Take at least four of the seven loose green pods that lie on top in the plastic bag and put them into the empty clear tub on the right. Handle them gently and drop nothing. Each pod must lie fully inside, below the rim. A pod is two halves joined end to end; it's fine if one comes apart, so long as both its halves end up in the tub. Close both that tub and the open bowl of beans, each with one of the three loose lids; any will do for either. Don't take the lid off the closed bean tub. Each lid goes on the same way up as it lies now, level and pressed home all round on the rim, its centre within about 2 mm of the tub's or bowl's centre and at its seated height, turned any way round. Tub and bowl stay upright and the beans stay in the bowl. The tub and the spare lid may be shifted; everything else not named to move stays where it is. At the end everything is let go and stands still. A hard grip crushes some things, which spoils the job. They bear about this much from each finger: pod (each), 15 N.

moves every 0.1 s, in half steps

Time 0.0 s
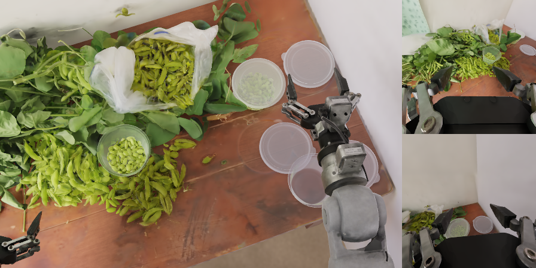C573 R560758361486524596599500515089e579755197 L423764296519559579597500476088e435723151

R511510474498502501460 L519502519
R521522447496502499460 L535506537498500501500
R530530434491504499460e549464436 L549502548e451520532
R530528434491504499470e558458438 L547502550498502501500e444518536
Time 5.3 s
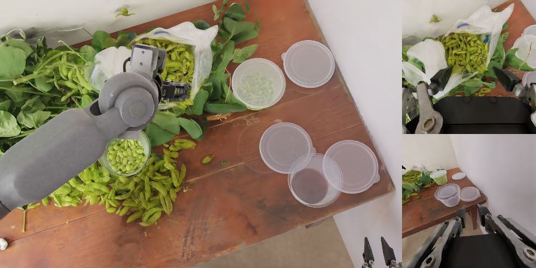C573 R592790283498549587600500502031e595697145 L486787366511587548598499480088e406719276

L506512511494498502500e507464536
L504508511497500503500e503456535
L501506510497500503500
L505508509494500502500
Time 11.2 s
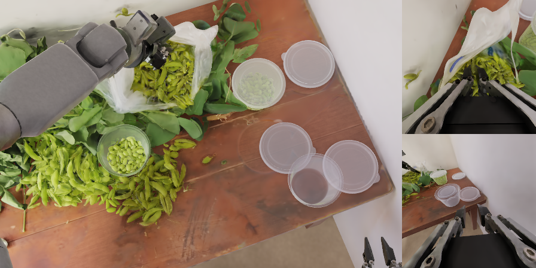C573 R592790283498549587600500502031e595697145 L490802393538582542564509424010e417692297

L490462488
L488440481
L508442466499504498500
L532456448499510498500
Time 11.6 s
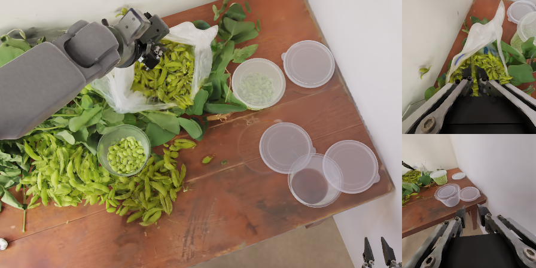C573 R592790283498549587600500502031e595697145 L488793388539583541564508423010e410687295

L539466444499510498500
L544478448499510498500
L554484452499510498500
L559488448497510499500
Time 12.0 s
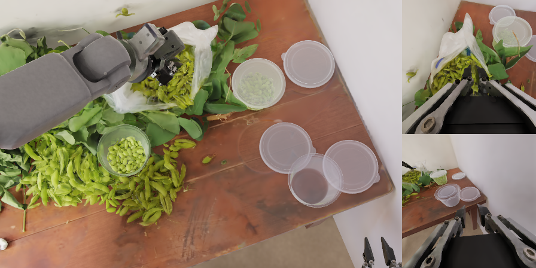C573 R592790283498549587600500502031e595697145 L497789377542583538558507419010e408685293

L540490466499508498500
L543492470499508498500
L550494465499508498500e517484514
L563494455499512498500e522482516
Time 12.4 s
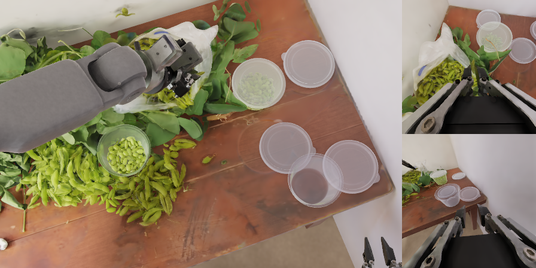C573 R592790283498549587600500502031e595697145 L507788369545582535554506416010e410683295

L538498469500508500500
L538498469500506500500
L549498463500508500500
L564496450497512499500
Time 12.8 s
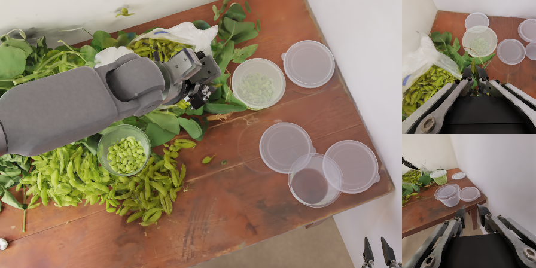C573 R592790283498549587600500502031e595697145 L516788362547582532549506413010e413683296

L542496468497508499500e521486512
L539496471499508498500e521484512
L546498467500508500500
L558498452497510499500
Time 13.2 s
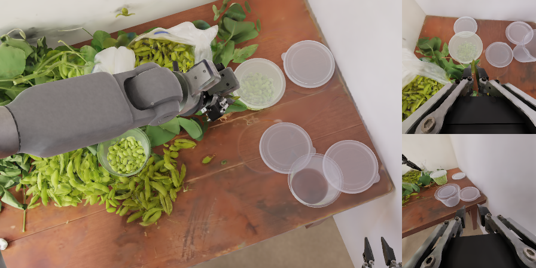C573 R592790283498549587600500502031e595697145 L525787355549582528544504410010e417681299

L540498466499508498500
L538498469500506500500
L549498463500508500500e532490515
L566494450497512499500e539490517
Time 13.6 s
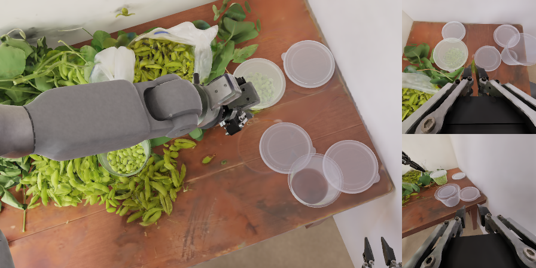C573 R592790283498549587600500502031e595697145 L535787347552582525539503408010e422681301

L537496472500508500500
L536498474499506498500
L548498466499508498500
L562496451497510499500
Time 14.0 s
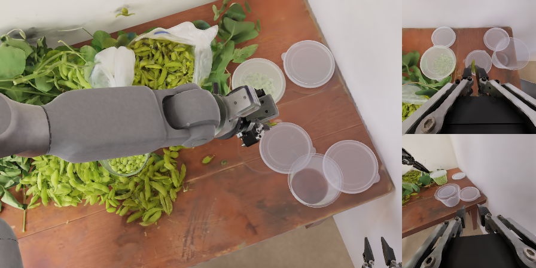C573 R592790283498549587600500502031e595697145 L544787340553582521533503406010e427682303

L540496468498506501500
L539498471499508498500
L547500464499508498500e535498510
L559500454499510498500e543500511
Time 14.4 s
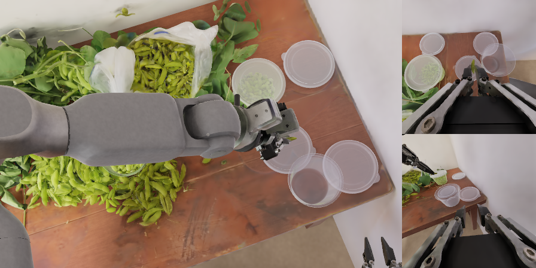C573 R592790283498549587600500502031e595697145 L554787332555582517528501404010e433683305

L537498472500508500500
L536504474500508500500
L547512464500508500500
L553514456497510499500
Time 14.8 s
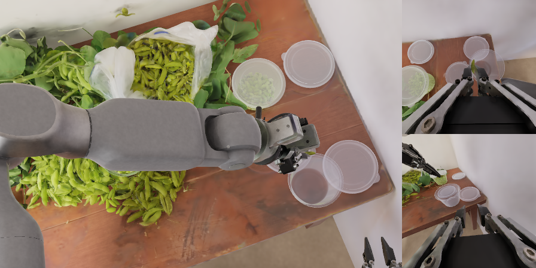C573 R592790283498549587600500502031e595697145 L563788325556581513522501402010e440684306

L535510472497506499500
L525514486500504500500
L525518486500506500500
L524518482
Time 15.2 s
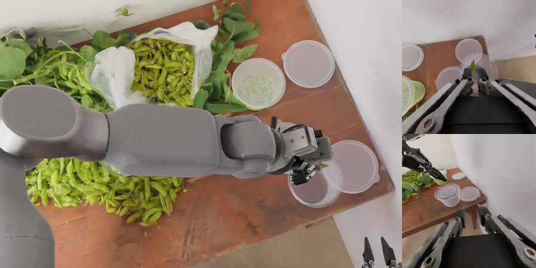C573 R592790283498549587600500502031e595697145 L569790320557581510517500402010e446687307

L517516488500504500500e511526496
L514514491e507524496
L513510494
L511506494500502500500
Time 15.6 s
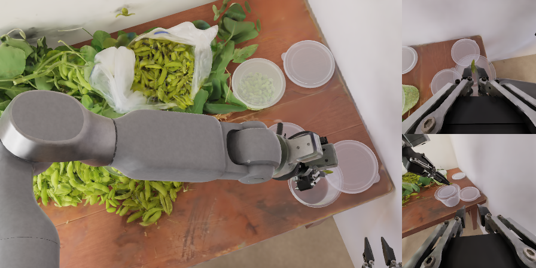C573 R592790283498549587600500502031e595697145 L572793318558581509516500401010e448690306

L509506495
L509506495
L509508495500502500500
L508508498
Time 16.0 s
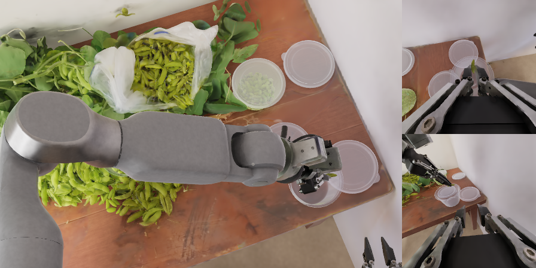C573 R592790283498549587600500502031e595697145 L573794316558581508514500401010e449691306

L504506501e499514496
Le497512497
hold
hold
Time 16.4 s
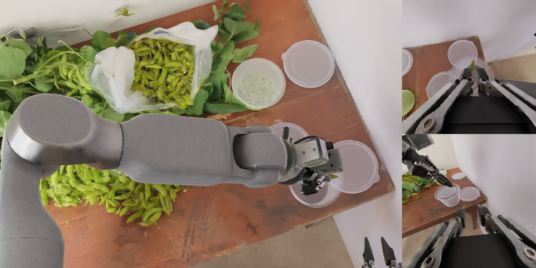C573 R592790283498549587600500502031e595697145 L574795316558581508514500401010e450694306

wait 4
L498530501
L496560501
L492548496
L495548497e498544486
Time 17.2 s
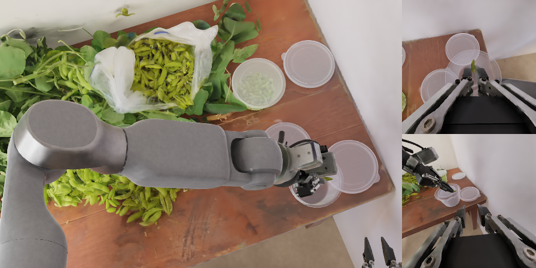C573 R592790283498549587600500502031e595697145 L573803317558581509514501401010e451698304

L499560503e498560480
L495548497
L498524501
L503518501
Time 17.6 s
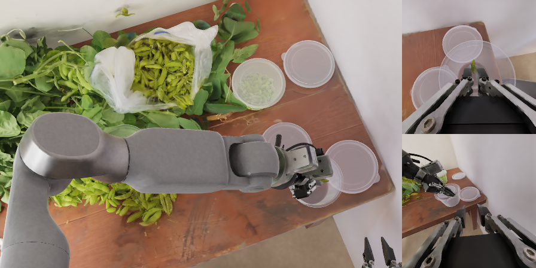C573 R592790283498549587600500502031e595697145 L573811317558581509514500401010e450705302

L501518497
L501512496e495522491
L501504497499502498509e493518492
L503500497497500499509
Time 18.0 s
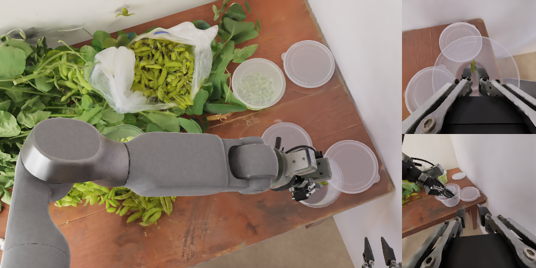C573 R592790283498549587600500502031e595697145 L573813316558581508514500401014e450708301

L501500502500500500507
hold
hold
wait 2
L502460499
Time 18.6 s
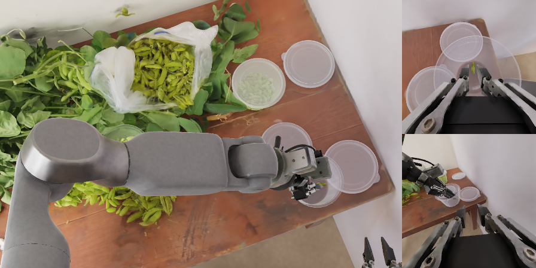C573 R592790283498549587600500502031e595697145 L572812316558581507514499401018e449707301

L502422499
L493402511499494498500
L479408513498486501500e456470506
L459440521497478503500
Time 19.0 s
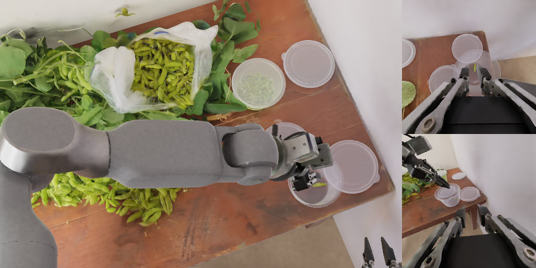C573 R592790283498549587600500502031e595697145 L569796319556582511522499402018e443701303

L451466524494472502500
L457488518495478504500
L459492515494480502500e478474503
L448490523494474502500e472466505
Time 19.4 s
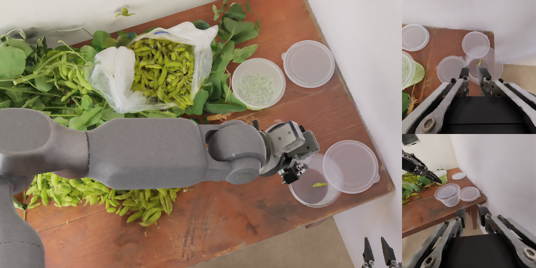C573 R592790283498549587600500502031e595697145 L559792324552584517540495408018e436699302

L448496529500478506500
L454498521497478503500
L446498521492474502500e472478498
L449500524495478504500e482466504
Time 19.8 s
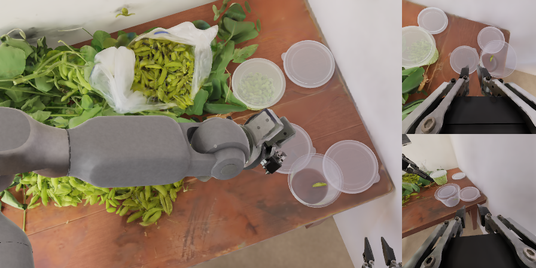C573 R592790283498549587600500502031e595697145 L548792330546586524556493417018e430696301

L450498528497480505500
L441500527495474506500
L450500526497476503500
L454498521494478502500e483476499
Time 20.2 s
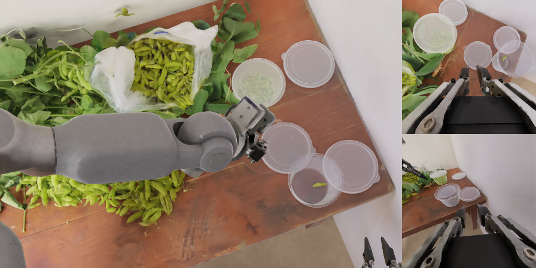C573 R592790283498549587600500502031e595697145 L538792335539588528569492428018e425694300

L443500526493472504500e483472499
L447498531497478505500
L450500526497478503500
L441500531495472504500
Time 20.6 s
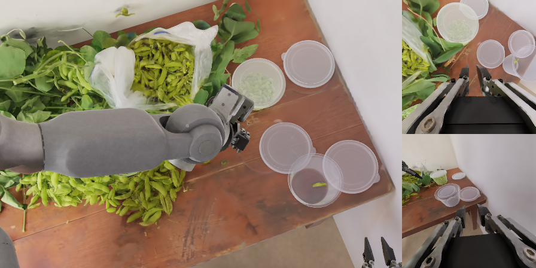C573 R592790283498549587600500502030e595697145 L527793341530590531582492443018e422691300

L452500526497478503500e487484498
L452500526497476503500e489484499
L437500533495472506500
L446500529495476506500
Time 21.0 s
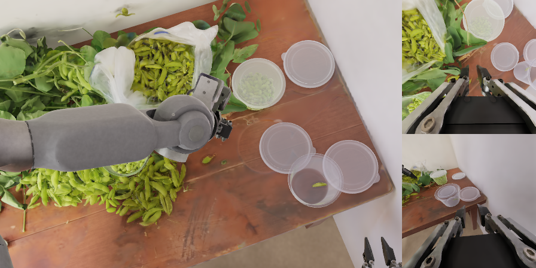C573 R592790283498549587600500502030e595697145 L516793346522592532591493459018e419689299

L449498531497476503500
L443498533495472504500
L447500531497476503500
L449498531497476503500
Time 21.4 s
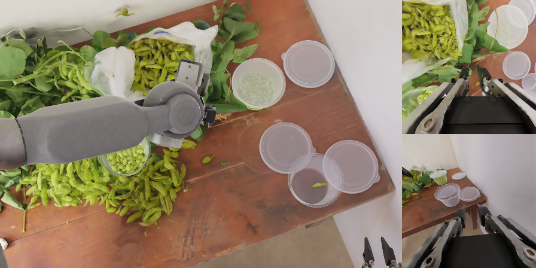C573 R592790283498549587600500502030e595697145 L505793352514594533597494476018e416689297

L439500532495472504500
L449500531497476503500
L450502528495476504500
L452506526495476504500
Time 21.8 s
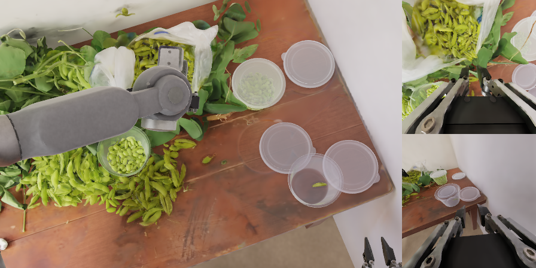C573 R592790283498549587600500502030e595697145 L495793357506595531600496493018e415689297

L457504528497478503500
L471504515497486503500
L478506515499488503500e501516497
L481510514498488501500e503518497
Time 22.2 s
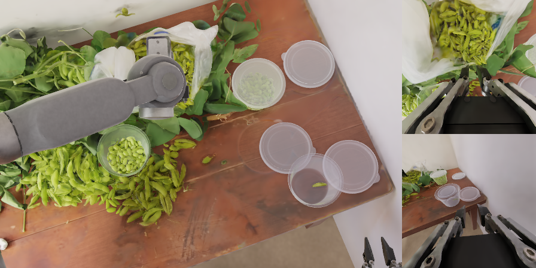C573 R592790283498549587600500502030e595697145 L489795361501596529600498504018e415690296

L483510512498488501500
L485506511499490503500
L488506508498492501500
L490506507498492501500
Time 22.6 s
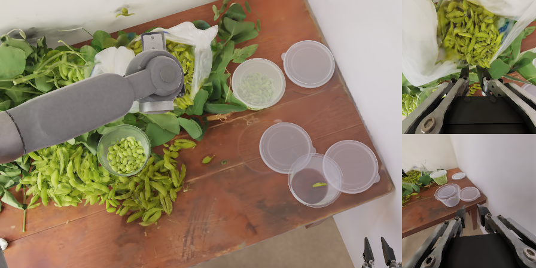C573 R592790283498549587600500502030e595697145 L486796363498596528599499511018e416691297

L490506507498492501500
L492504507498494501500
L489504506498494501500
L493502504
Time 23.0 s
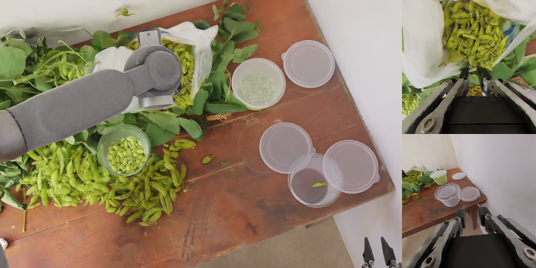C573 R592790283498549587600500502030e595697145 L484797364496596527599499515018e416692297

hold
hold
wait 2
L499518503
L498532507
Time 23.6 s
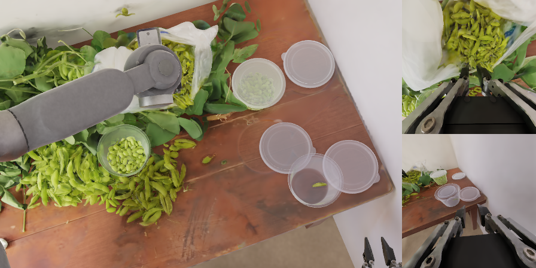C573 R592790283498549587600500502030e595697145 L484799365497596527599499516018e417693297

L497536505
L496520501
L497516503
L498516507
